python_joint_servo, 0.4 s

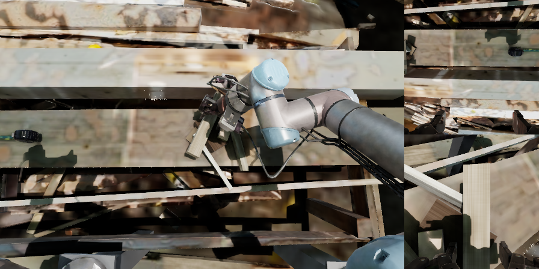R joints 107 -58 106 -141 -63 43, 493 34 750, -10 43 -90, 43 83 36, 61. L joints 73 -126 111 -102 -83 -16, 371 446 1173, 48 -1 -88, -2 100 -2, 88. Camera 261 47 1548, 23 2 -97, 2 -100 -1
right.servo_j([1.871, -1.005, 1.854, -2.455, -1.103, 0.747])
right.gripper.move(0.061)
left.servo_j([1.272, -2.207, 1.944, -1.782, -1.441, -0.278])
left.gripper.move(0.088)

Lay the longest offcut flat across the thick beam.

right.servo_j([1.885, -0.967, 1.855, -2.498, -1.104, 0.763])
right.gripper.move(0.060)
